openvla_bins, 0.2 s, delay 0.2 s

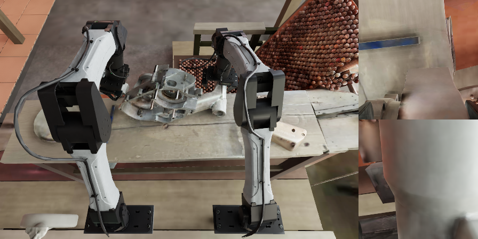R 156 -133 817, 1 43 90, 99 12 -7, 88. L -223 -105 707, -21 45 87, 13 -87 48, 68. Camera 696, -1 -46 -89

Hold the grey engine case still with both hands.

128 128 128 128 128 128 228 128 127 129 128 129 129 177
